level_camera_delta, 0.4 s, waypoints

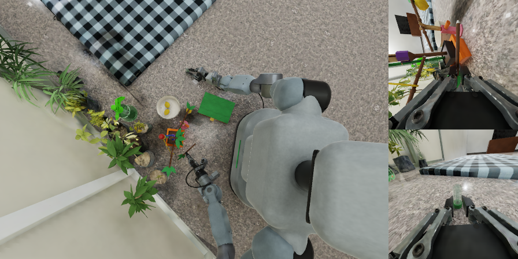R -60 1221 479, -88 27 40, 41 0 91, 20. L -59 1137 -83, -52 51 69, 33 86 -38, 7. Camera 1251, -1 100 6, 100 1 0

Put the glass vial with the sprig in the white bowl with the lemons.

R508455482514489494480 L500500500500500500493
